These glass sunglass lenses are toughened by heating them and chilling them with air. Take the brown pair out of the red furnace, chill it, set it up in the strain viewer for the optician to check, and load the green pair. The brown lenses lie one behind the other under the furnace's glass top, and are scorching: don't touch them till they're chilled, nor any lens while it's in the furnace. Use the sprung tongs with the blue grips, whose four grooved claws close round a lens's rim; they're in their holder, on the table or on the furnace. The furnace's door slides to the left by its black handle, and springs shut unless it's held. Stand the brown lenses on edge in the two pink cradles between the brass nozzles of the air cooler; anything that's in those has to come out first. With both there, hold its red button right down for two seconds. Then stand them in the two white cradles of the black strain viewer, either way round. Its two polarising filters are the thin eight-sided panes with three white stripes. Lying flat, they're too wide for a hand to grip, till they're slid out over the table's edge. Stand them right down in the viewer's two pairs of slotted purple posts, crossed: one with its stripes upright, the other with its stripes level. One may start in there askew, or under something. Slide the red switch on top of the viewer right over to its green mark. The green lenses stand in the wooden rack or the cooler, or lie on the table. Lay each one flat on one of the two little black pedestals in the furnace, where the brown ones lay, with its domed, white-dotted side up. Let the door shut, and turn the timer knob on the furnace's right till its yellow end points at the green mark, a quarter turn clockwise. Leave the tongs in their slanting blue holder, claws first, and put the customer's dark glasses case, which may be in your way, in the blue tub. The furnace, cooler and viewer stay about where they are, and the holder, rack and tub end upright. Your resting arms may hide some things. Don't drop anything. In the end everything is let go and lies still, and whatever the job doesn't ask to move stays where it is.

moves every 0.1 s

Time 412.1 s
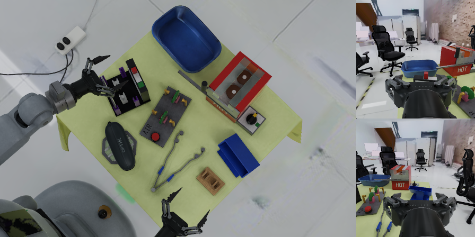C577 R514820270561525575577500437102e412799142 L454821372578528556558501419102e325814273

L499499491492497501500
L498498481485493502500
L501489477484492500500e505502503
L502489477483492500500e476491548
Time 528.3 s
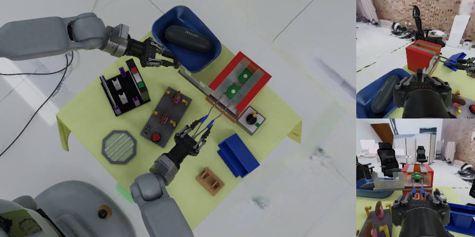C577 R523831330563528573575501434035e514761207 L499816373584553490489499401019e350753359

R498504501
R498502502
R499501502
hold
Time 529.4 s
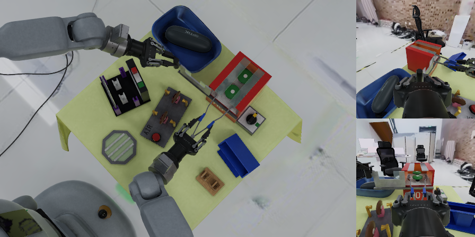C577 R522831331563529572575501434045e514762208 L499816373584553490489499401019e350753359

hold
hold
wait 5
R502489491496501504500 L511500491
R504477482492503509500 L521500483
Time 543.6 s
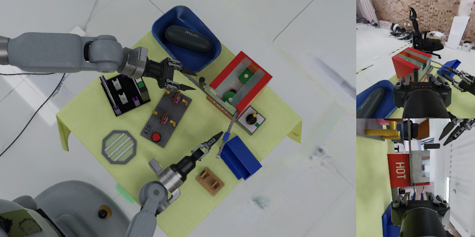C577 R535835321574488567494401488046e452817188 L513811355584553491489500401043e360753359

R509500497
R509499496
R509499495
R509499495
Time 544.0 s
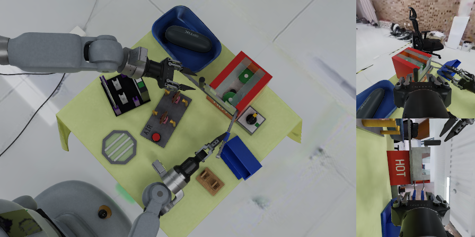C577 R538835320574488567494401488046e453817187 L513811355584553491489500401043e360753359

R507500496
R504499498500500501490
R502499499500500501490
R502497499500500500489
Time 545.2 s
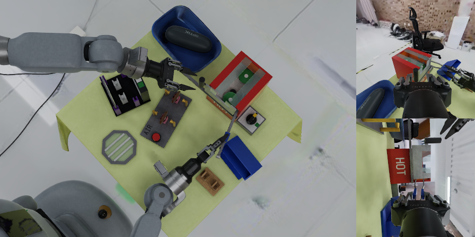C577 R539835319574489567495401489034e454817187 L513811355584553491489500401043e360753359

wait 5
L506506505500502500500
L512512510500503500500
L515515512
L515513508
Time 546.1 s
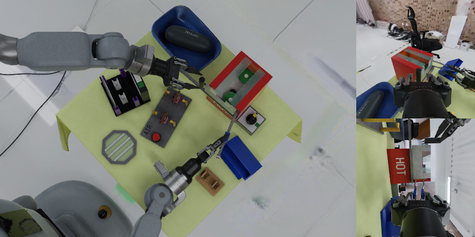C577 R539835319574489567495401489034e454817187 L518815357584552488486500401043e365754358

L509507502500500501469
L502504502500500501469
L499502504500499500478
L499501501500500500494
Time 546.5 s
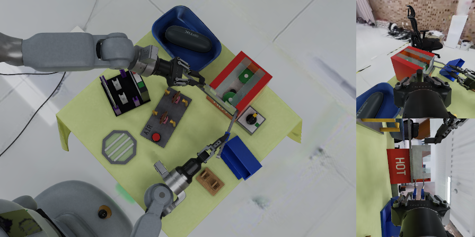C577 R539835320574489567495401489034e454817187 L520816357584553488486500401019e367755358

L499500500500500500494
L499500500500500500494
L492500508500500500504
L484500515
L479500519
L479500520
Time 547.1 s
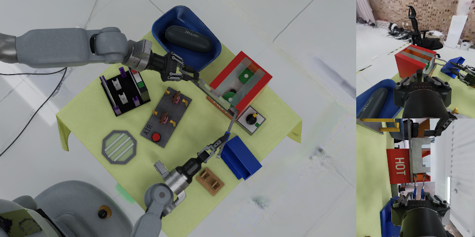C577 R539835320573489567495401489034e454817187 L514816362584553488486500401019e363754359

L479500520
L479500520
L480500519
L483500517
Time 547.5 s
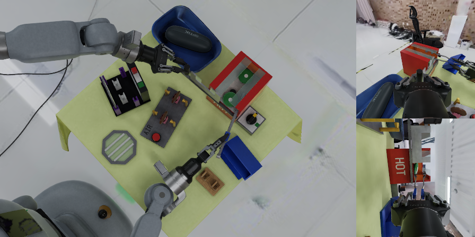C577 R539835320573489567495401489034e454817187 L507816368584553488486499401019e358753359

L486500515e489502500
L491500510e493503499
L492500510
L491500510
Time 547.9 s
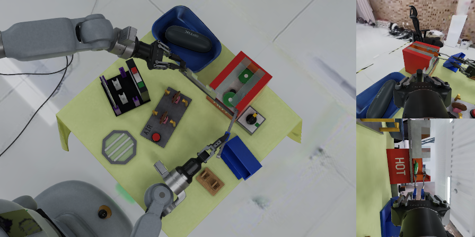C577 R539835320573489567495401489034e454817187 L504816371584553488486500401019e355753359

L490500511
L491500510
L492500510
L492500510
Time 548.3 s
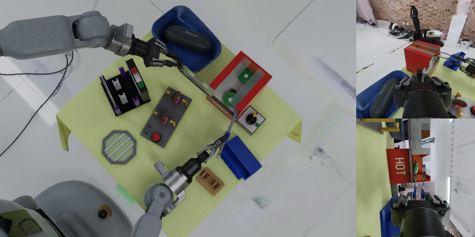C577 R539835320574489567495401489034e454817187 L502816373584553488486499401019e354753359

L493500510
L494500508
L496500506
L497500506
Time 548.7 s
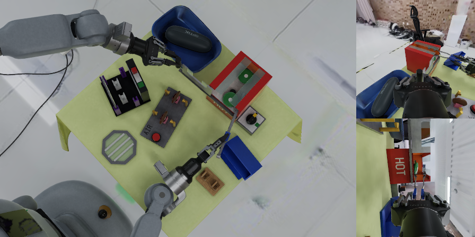C577 R539835320574489567495401489034e454817187 L501816374584553487486499401019e353753359

L497500506
L497500506
L497501506
L497500506
L497500505
L497501505
L498500505
L498500504
L498500504
R499498500499502500490 L498500504
R497496500497504501490 L498500504
R496494501497505502490 L498500504
R494493502497504502490 L499500504
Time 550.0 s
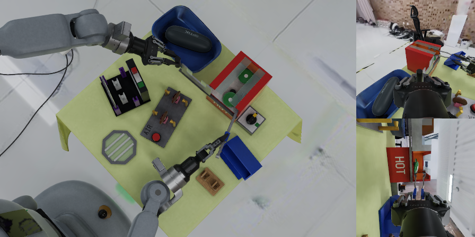C577 R538834319577493563496400493033e453817187 L500816374584553488486499401019e353753359

R494493503497504502490 L499500503
R494492503497504502490e485504508 L499500503
R494492504497504502490e481505510 L499500503
R493494502498505503490 L499500503
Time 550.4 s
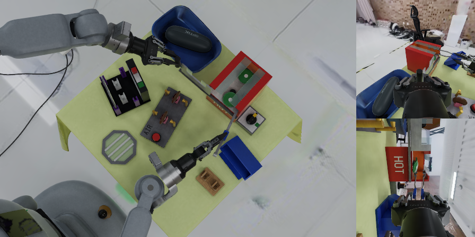C577 R537831319581498558499400498033e449818190 L500816374584553488486499401019e352753359

R493494503498504502490 L499500503
R493493504497504502490 L500500503
R493493504497504502490e482503513 L500500502
R492492504498504502490e474504516 L500500502
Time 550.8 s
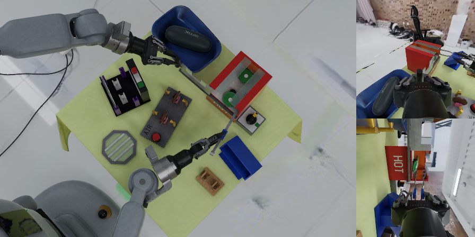C577 R536829319585503552501400504033e445819193 L500816374584553488486499401019e352753359

R494495503 L500500502
R496497504 L500500502
R498497503 L500500502
R498497503 L500500502
R497497504 L500500502
R497497504 L500500502
R497497504 L500500502
R497497504 L500500502
R497497504 L500500502
R497497503 L500500502
R498498503
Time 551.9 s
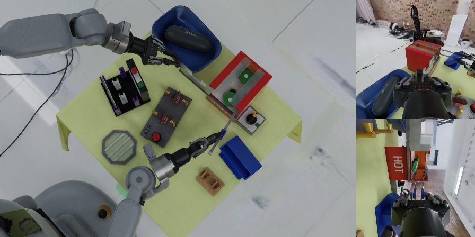C577 R535829320586504551502400504033e441820195 L500816374584553488486499401019e352753359

R498498502
R498498502
R499498502
R499498502
R499498502
R499498502
R499498502
R499498502
R499498501
R499498501
R499498501
R499498501
R500498501
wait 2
R499500498
R498502495
R496502491
R496502488e484501493
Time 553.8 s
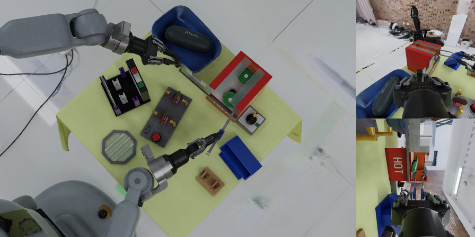C577 R533828319585503552501400503033e440820194 L500816374584553488486499401019e352753359

R495503487e481501493
R495504487
R495504487
R495504487
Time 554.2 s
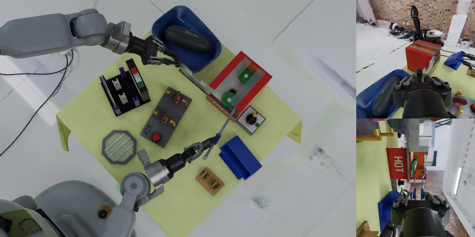C577 R530828315585503552502400503033e434820191 L500816374584553488486499401019e352753359

R495504485
R494504484e485499490
R493505484e482499490
R493506485
